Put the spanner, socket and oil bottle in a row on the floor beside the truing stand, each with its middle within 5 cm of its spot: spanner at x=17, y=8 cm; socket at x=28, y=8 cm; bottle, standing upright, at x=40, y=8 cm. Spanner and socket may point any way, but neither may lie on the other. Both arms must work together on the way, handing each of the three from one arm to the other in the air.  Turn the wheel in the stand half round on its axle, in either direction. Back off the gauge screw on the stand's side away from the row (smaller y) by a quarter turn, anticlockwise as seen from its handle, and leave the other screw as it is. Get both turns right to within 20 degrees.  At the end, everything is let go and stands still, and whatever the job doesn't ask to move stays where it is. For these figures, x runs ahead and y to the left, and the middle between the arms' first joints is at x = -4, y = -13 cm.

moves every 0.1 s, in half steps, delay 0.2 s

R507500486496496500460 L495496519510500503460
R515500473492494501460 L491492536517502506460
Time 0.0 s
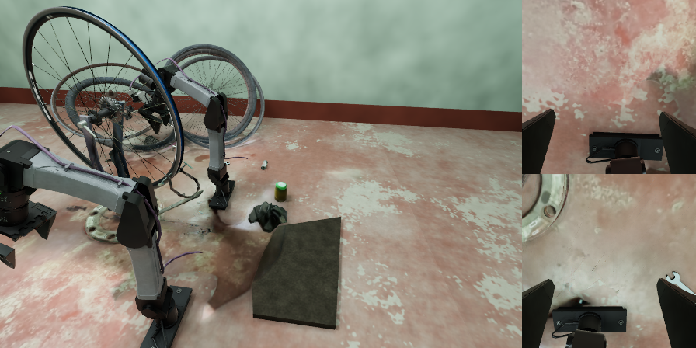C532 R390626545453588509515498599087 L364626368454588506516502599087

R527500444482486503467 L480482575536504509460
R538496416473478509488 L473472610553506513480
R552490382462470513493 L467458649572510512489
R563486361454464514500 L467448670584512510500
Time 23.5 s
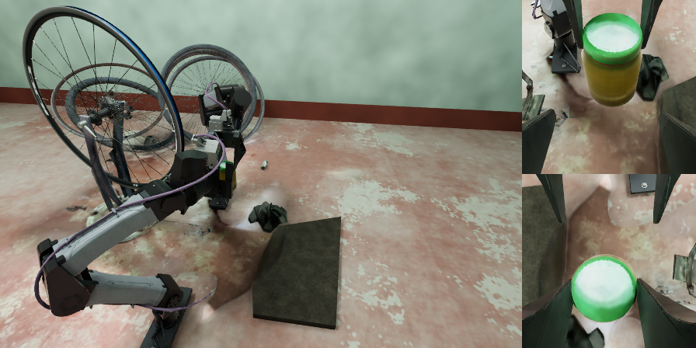C532 R474616443481559421403501524052 L470620432525523594597499474086

hold
L504512511
L511524522
L517540547
L524550570
L524546570495504509500
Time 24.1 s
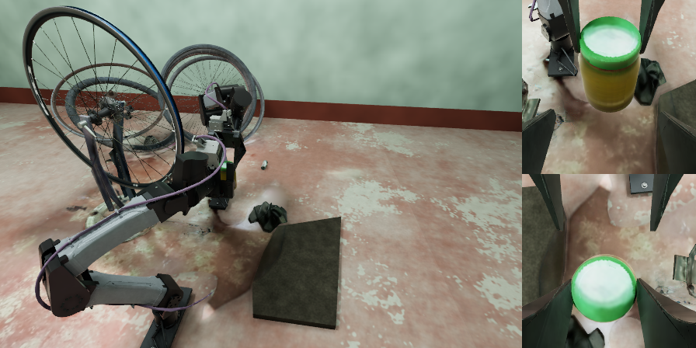C532 R474616443481559421403501524052 L472621435525520595597496475086

L521538558495506509500
L516522541499506507500
L510508530500506504500
L505508517500504504500
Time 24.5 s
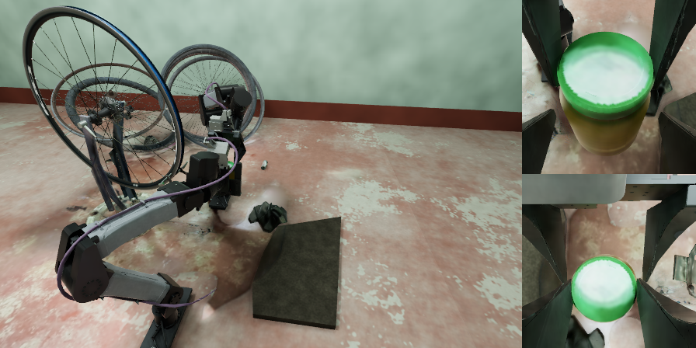C532 R474616443481559421403501524052 L476628447525523594597497476086

L502504510
L500498504
L497500503
L497500503
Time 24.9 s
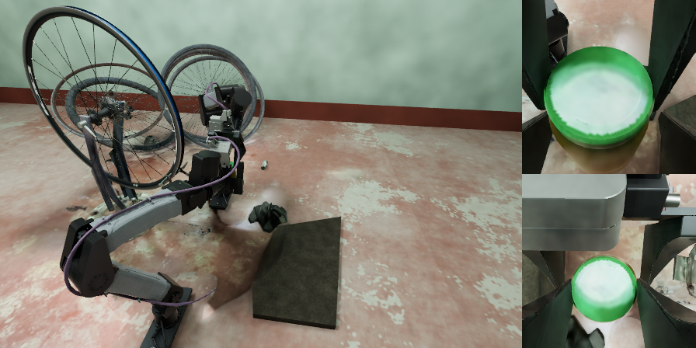C532 R474616443481559421403501524052 L477629449526523594596496474086

L497500503
hold
hold
hold
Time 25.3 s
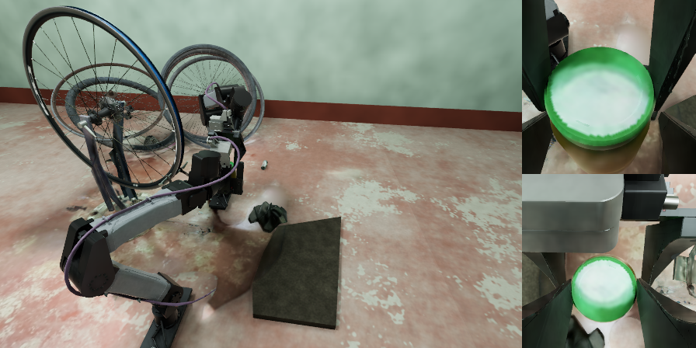C532 R474616443481559421403501524052 L477629449526524594596498474086

hold
hold
L500498500500500500460
L500498500500500500460
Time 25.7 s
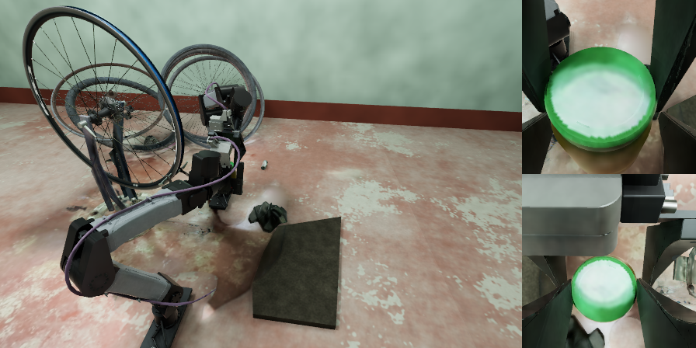C532 R474616443481559421403501524052 L477629449526524594596499474086

L500496500500500500460
L500498500500500500460
L500496500500500500460
L500496500500500500460
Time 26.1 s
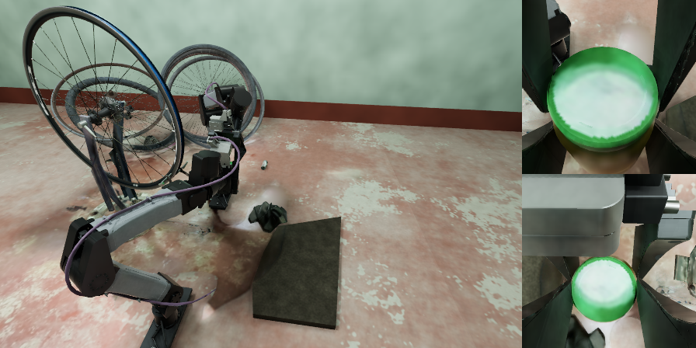C532 R475616443481559421403501524052 L476629449526524594597499474058

R500500500500500500536
R500500500500500500536
R500500500501500502530 L500496500
R498506501 L499488498
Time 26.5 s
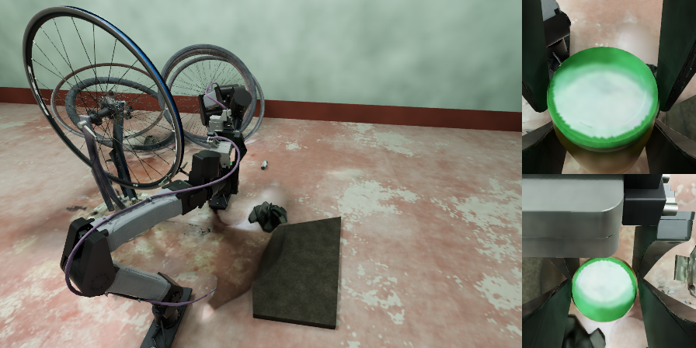C532 R475615443482558421403502524085 L477631449526525593596499474058

R498506501 L499486498
R498506501 L499486498
R498506501 L499486498
R502496516 L495482483
R507484529 L490480465
R502472542499504498500 L474484446501494497490
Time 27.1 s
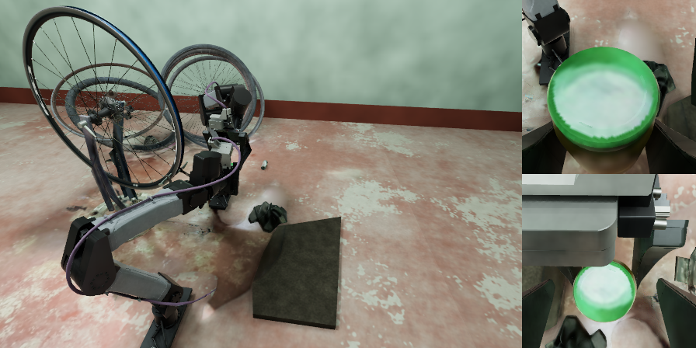C532 R474615444481559422403501524086 L476631449526526593596499474058

R498464548497508493500 L465494434500490496490
R466484561500522483500 L435524429497478497490
R440496567499532475500 L409556424492466497490
R412518587501550465500 L385592427489454500490
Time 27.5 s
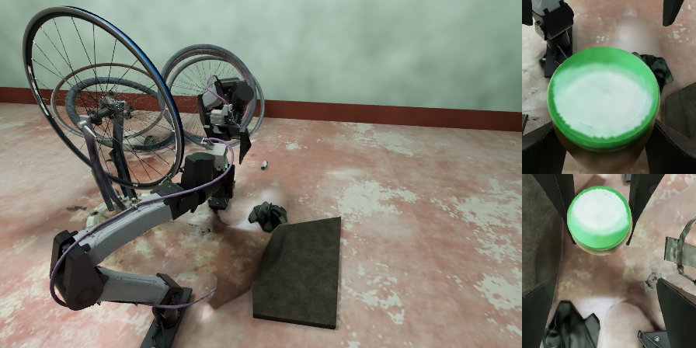C532 R473613452480563425403500526086 L471626438525524594597499475058

R397544603506560457500 L373602436493444499490
R406568609514568454460 L361604454497434499490
R420580607515570451460 L353602466501426497490
R435584601516574455476 L349602483502416499490
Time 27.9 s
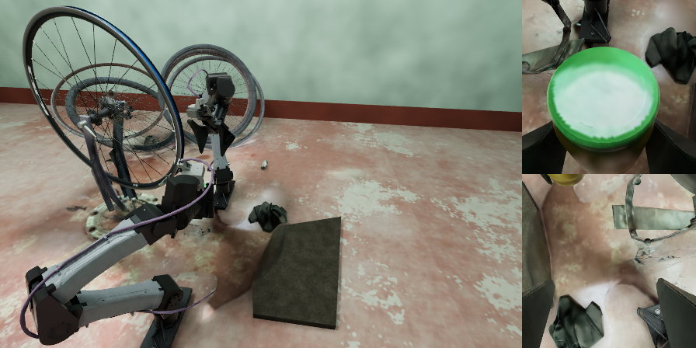C532 R454615468467567434419515556069 L452639425504527596600497496058

R443588596515574457500 L344598493504410500490
R451584588515576462500 L346586503504410500490
R456582589514576464500 L351578505503414501490
R463580586513576467500 L356572506497424503490
